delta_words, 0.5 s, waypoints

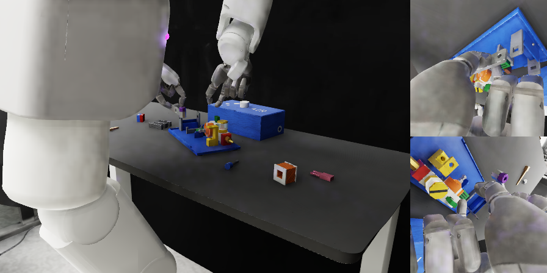R 26 211 1008, -49 87 -8, -59 -40 -70, 27, tips -42 -81 195, -38 -114 195, -19 -80 97, 0 -82 92, 20 -87 81. L -108 248 1115, 8 98 -16, 91 -1 41, 4, tips -37 94 189, -36 103 190, -17 78 100, 1 80 93, 21 82 84. Camera 347, 0 30 95, 100 0 0

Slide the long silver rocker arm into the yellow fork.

R right 0 open 2t500499500i500501500m500500500 L right 62 down 40 near 51 tipaway 0 close 4r500500500
